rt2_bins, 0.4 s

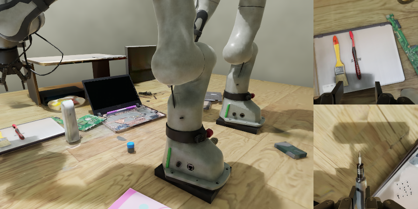R 259 -248 78, -30 -29 -91, 70 -71 -1, 17. L 632 511 249, 29 -11 -95, -33 -94 1, 52. Camera -290 772 437, 58 -74 -32, -79 -62 0

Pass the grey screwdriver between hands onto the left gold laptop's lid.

0 145 162 146 128 128 86 255 102 92 133 127 128 117 105
